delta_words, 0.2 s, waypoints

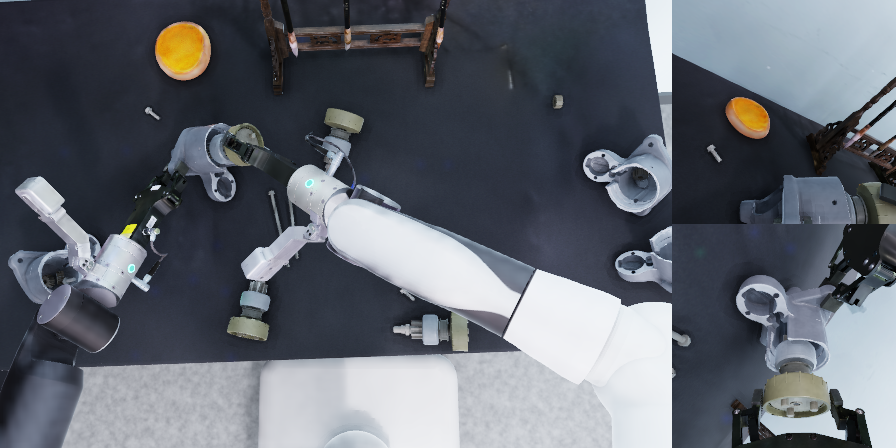R -160 760 242, -66 52 54, -58 -81 6, 63. L -281 792 215, 32 36 88, 82 -58 -6, 19. Camera 868, -4 99 16, 100 4 0

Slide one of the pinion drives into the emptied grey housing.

R left 7 down 7 away 1 tipaway 0 close 41 L right 0 close 19
